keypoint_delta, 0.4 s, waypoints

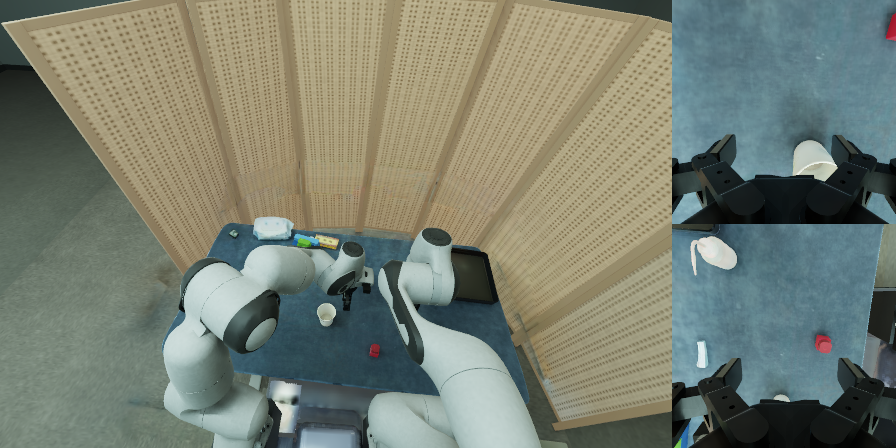R 260 830 423, 1 100 2, -6 2 -100, 85. L 75 1024 515, -1 100 0, -5 0 -100, 85. Camera 1148, 3 75 66, 100 -3 0

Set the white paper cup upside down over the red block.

L433497470499501500499501500
